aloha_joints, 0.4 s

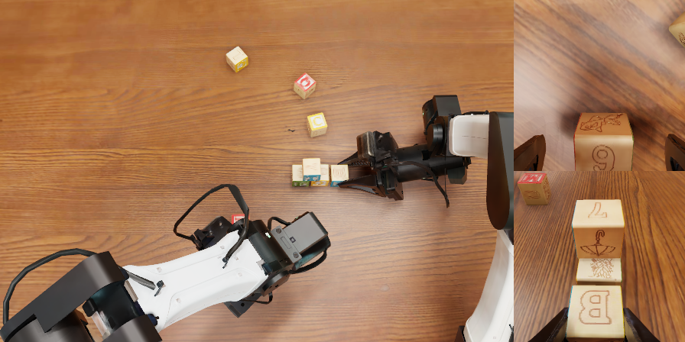R joints -1 126 62 -32 -65 -94, 331 -102 21, -1 91 -42, 100 1 -1, 29. L joints -56 95 46 -45 -10 -102, 157 68 27, 11 13 -99, 71 -70 -1, 72. Camera 12 33 907, 35 2 -94, -1 -100 -2
[-0.974, 1.650, 0.806, -0.784, -0.179, -1.775, 0.72, -0.018, 2.196, 1.083, -0.554, -1.131, -1.648, 0.30]

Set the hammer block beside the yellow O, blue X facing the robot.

[-0.974, 1.650, 0.806, -0.784, -0.179, -1.775, 0.16, -0.018, 2.196, 1.083, -0.554, -1.131, -1.648, 0.72]
